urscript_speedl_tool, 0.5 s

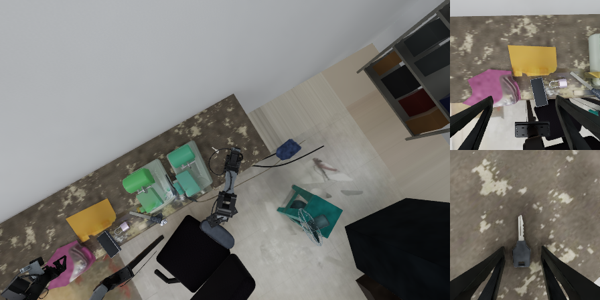R 63 1403 141, 10 91 41, 98 0 -22, 56. L -885 1104 -440, -22 89 40, 87 -1 49, 98. Camera 1419, 0 99 14, 100 0 0

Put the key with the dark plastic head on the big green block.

speedl(in_tool([0.000, 0.001, 0.000, 0.00, 0.00, 0.00]), a=5) # right
rq_move(214) # right
speedl(in_tool([0.000, 0.000, 0.000, 0.00, 0.00, 0.00]), a=5) # left
rq_move(0) # left
